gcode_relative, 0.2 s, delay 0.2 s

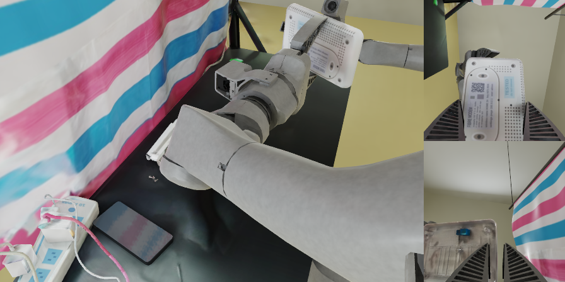R 418 -94 327, 31 85 43, 94 -34 0, 22. L 356 -12 332, -19 -98 -1, 0 -1 100, 101. Camera 288 672 664, 28 -71 -64, -93 -37 0

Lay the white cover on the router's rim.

T1 G91 G1 X-3.1 Y-22.2 Z-22.7 A-3.2 B2.5 C-2.1 S30.4
T2 G91 G1 X17.8 Y0.9 Z-17.3 A3.3 B-5.9 C-3.5 S93.8
